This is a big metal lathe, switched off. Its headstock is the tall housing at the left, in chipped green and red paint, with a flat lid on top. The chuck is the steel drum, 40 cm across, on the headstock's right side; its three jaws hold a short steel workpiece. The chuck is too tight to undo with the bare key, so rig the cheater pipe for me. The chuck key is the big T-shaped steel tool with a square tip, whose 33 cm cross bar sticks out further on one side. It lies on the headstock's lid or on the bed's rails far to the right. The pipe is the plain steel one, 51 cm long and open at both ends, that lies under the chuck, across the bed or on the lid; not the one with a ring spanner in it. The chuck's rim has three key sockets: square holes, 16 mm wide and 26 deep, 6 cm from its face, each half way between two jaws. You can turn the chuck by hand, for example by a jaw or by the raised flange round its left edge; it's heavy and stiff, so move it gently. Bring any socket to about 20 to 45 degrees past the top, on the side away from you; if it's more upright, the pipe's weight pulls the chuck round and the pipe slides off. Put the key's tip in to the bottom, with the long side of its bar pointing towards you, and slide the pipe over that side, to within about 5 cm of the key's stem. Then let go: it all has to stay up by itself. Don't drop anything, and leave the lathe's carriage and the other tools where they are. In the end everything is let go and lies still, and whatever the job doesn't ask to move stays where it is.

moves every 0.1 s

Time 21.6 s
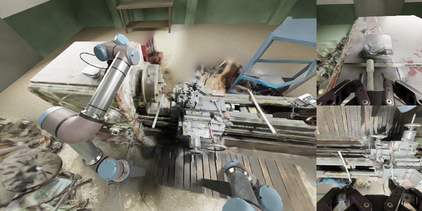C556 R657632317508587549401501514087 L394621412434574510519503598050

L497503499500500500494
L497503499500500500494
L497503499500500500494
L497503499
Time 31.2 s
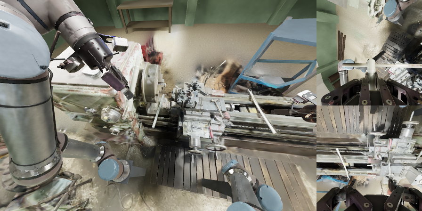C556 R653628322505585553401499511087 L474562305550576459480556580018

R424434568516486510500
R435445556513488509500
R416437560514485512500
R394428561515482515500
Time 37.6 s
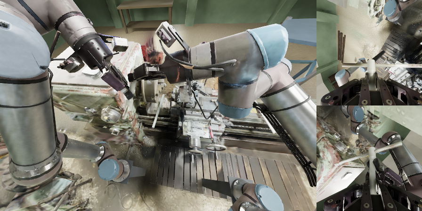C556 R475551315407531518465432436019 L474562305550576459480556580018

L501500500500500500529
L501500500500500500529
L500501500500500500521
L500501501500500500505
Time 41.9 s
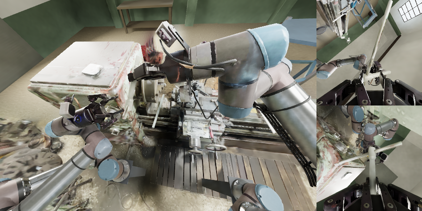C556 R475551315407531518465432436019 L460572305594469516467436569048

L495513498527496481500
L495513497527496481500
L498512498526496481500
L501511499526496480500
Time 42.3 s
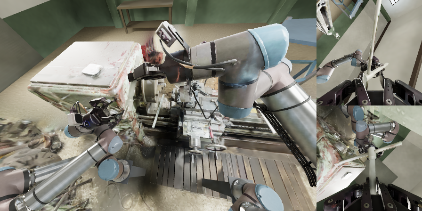C556 R475551315407531518465432436019 L459574305587452510454428552048

L508509502523496479500
L513507503521496479500
L514506504517497481500
L517501504512498485493
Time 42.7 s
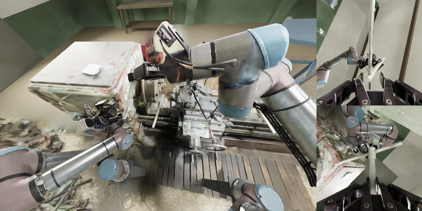C556 R475551315407531518465432436019 L462576306578437502441428537048

L518496503509499488493
L519491503507499490493
L519490503506499492490
L519487502504499494492
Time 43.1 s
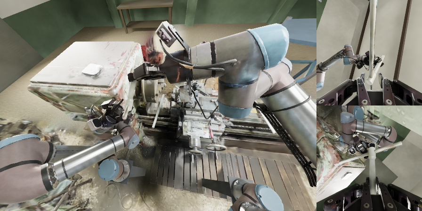C556 R475551315407531518465432436019 L465575306572431499435431532041

L519485502502500496493
L517485501501500498493
L513488501500500499461
L509492501500500500465
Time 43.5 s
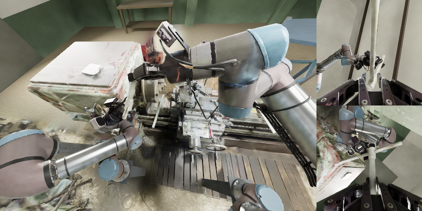C556 R475551315407531518465432436019 L470572307570429498433433531034

L505495501500500500466
L503497500500500500466
L501498500500500500481
L501499500500500500487
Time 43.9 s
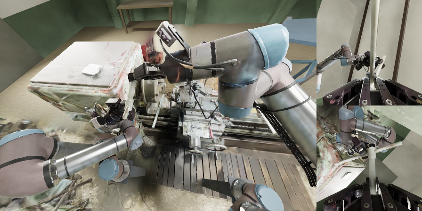C556 R475551315407531518465432436019 L471571307570429498433433530012

L501499500500500500487
L500499500500500500487
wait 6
R500501500500500500536
R499501500500500500536
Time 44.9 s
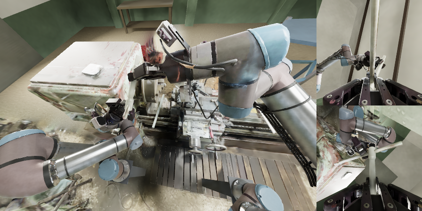C556 R475551315407531518465432435019 L471571307570429498433433530012

R499501500500500500536
R499501500500500500536
R500501500500500500526
R500502500500500500513
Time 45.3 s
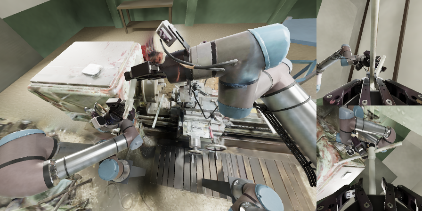C556 R475550315407531518465432435055 L471571307570429498433433530012

hold
hold
hold
hold
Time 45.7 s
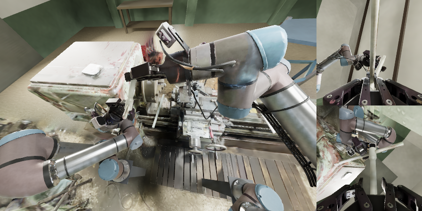C556 R475551315407531518465432435055 L471571307570429498433433530012

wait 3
R505497499
R510496498
R514495498
R513496498
R514496498
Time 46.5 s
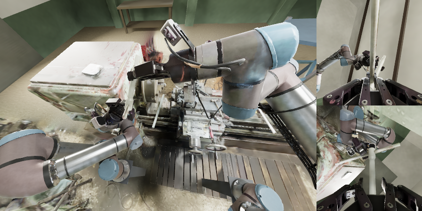C556 R478550314407531518465432435055 L471571307570429498433433530012

R514496498
R514496498
R513496498
R512497498
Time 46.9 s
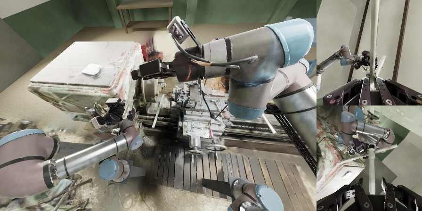C556 R481549314407531518465432435055 L471571307570429498433433530012

R511497498
R510498498
R509498498
R508498499
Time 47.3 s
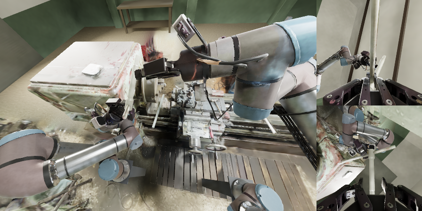C556 R484548313407530518465432435055 L471571307570429498433433530012

R508498499
R507498499
R506499499499500500505
R505499499499500500505
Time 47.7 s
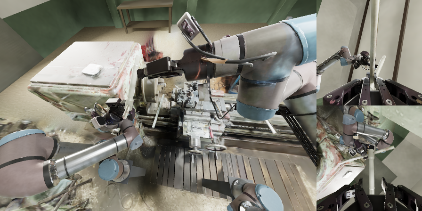C556 R485547313407531518465432435055 L471571307570429498433433530012

R505499500500500500505
R504499500500500500505
R504499500
R504499500
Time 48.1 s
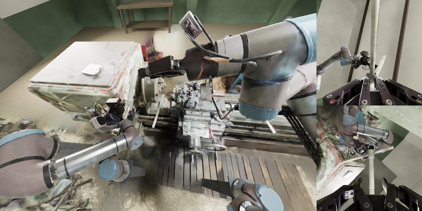C556 R486547312406530518465432435060 L471571307570429498433433530012

R504500500
R504500500
R504500500
R504499500
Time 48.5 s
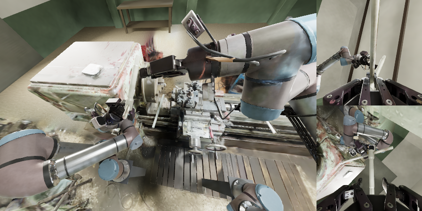C556 R487547312406530518465432435060 L471571307570429498433433530012

R504499500
R504499499
R503500500
R502500500
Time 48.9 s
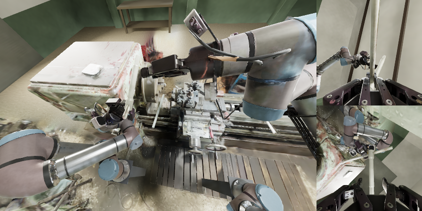C556 R488546312406530518465432435060 L471571307570429498433433530012

hold
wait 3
R510499503501502498500
R535495509504507496500
R571491515509513491500
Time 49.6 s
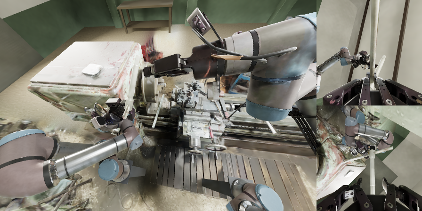C556 R492546313407532520463433435060 L471571307570429498433433530012

R609489515513520486500
R638492509516525480500
R614495503513520483500
R619502491513521480500
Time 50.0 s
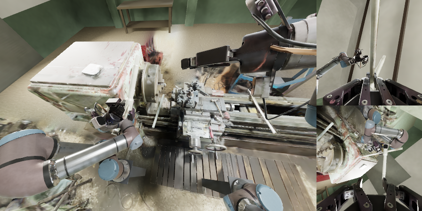C556 R519543316417540540444447436060 L471571307570429498433433530012

R614509480512520479500
R607514473510520479500
R587514473508516482500
R559512479505511487500
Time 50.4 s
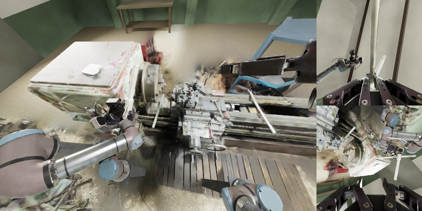C556 R543545312431547555428461442060 L471571307570429498433433530012

R535508486502507492500
R518505493501504496500
R508502497
R504501499
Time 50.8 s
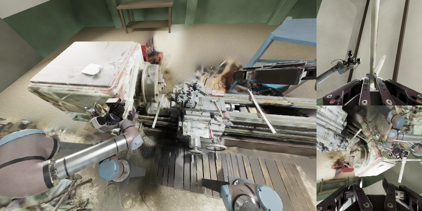C556 R551547309437550559423468445060 L471571307570429498433433530012

hold
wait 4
L501500502
L504499507497501501490
L509497515493501503490
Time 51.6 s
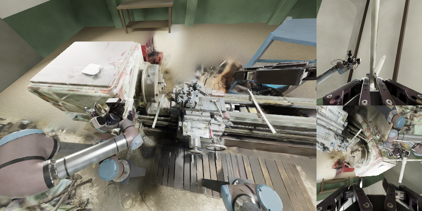C556 R552547309437550560422468446060 L471571307570429498433433530012

L514496525487502505490
L520494536482502508490
L524494547476503509490
L528495557471503511490
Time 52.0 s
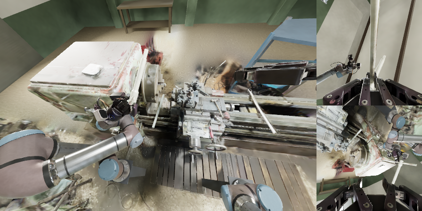C556 R551547309437550560422468446060 L475569315574433506437434541012

L530497567466502512490
L530500575462501512490
L529503582458500512490
L527508587454499511490
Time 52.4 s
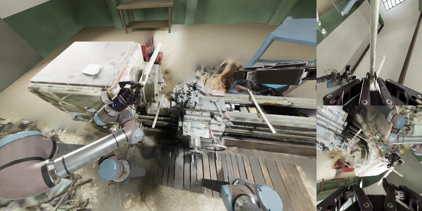C556 R551547309437550560422468446060 L482569332581446524444444561012

L523513591451497511490
L518518593449495509490
L512524593448492508490
L505529592448490507490
